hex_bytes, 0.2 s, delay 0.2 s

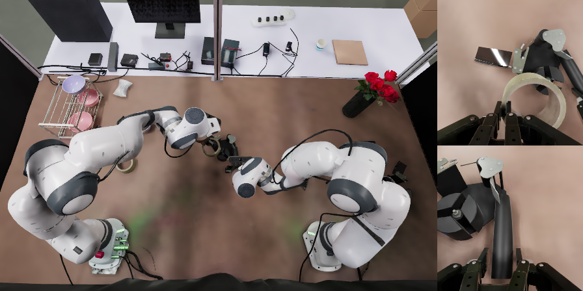R 114 1157 355, -2 83 56, 100 0 2, 42. L -64 1025 437, 5 99 12, 89 1 -46, 9. Camera 1182, 1 92 38, 100 -1 0

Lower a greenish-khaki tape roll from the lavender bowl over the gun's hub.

8008008008008008008427E68528B38017FC807FFF
